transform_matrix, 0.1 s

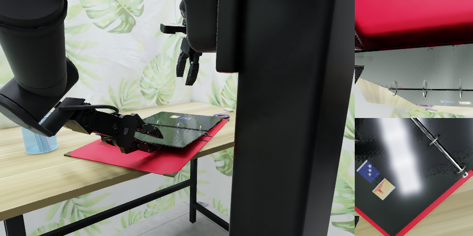R 296 -131 166, 29 5 -96, 93 -25 27, 85. L 79 130 42, 22 -87 -44, 16 -41 90, 21. Camera -480 479 269, 78 -58 -24, -60 -80 0
right matrix: 0.227 0.931 0.288 0.296 0.967 -0.251 0.050 -0.131 0.118 0.267 -0.956 0.166; gripper: 0.085
left matrix: 0.962 0.159 0.223 0.079 0.270 -0.413 -0.870 0.130 -0.046 0.897 -0.440 0.042; gripper: 0.021

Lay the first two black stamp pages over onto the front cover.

right matrix: 0.163 0.959 0.233 0.297 0.985 -0.173 0.021 -0.161 0.061 0.226 -0.972 0.147
left matrix: 0.962 0.152 0.226 0.074 0.270 -0.411 -0.871 0.140 -0.039 0.899 -0.437 0.039; gripper: 0.020
